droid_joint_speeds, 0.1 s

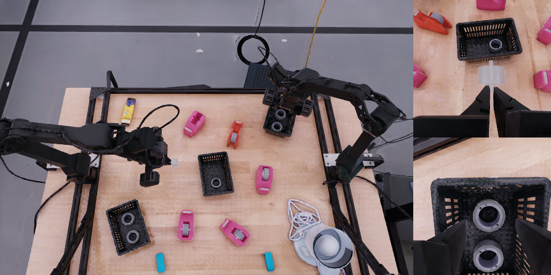R joints -48 100 65 -51 9 61, 254 -273 58, 16 -6 -99, -33 -94 1, 47. L joints 0 64 48 -35 0 0, -1 157 173, 0 -64 -77, -100 0 0, 3. Camera -302 61 1060, 40 -3 -92, -1 -100 3

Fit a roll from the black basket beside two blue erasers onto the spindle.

[0.01, 0.13, -0.19, 0.32, 0.00, 0.01, 0.43, 0.00, 0.00, 0.00, 0.00, 0.00, 0.00, 1.00]
